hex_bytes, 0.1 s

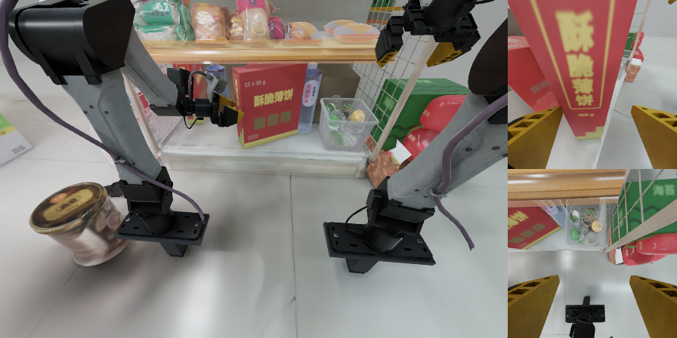R 338 103 470, 6 88 47, 99 -1 -11, 94. L -67 265 603, 91 22 36, 37 -3 -93, 92. Camera 422, -2 66 75, 100 2 0

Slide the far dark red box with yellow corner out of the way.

8008008008008008000008058028287FC7FF80A048
